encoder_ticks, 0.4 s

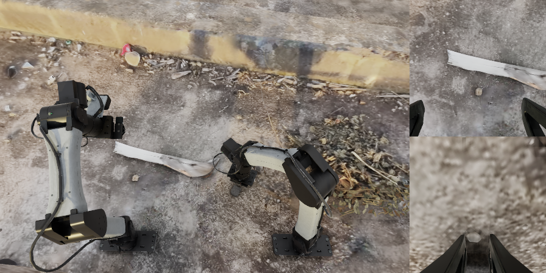R joints 41 106 63 -47 0 65, 234 -108 13, -1 0 -100, -42 -91 1, 25. L joints 12 77 99 -83 6 11, 279 350 321, 49 -1 -87, -1 -100 1, 98. Camera -166 5 941, 56 4 -83, 3 -100 -3
2512,3258,2760,1513,2046,2792,25,2186,2923,3175,1100,2121,2170,98

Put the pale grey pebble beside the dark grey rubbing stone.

2484,3149,2744,1415,2047,2763,25,2186,2923,3175,1100,2121,2170,98
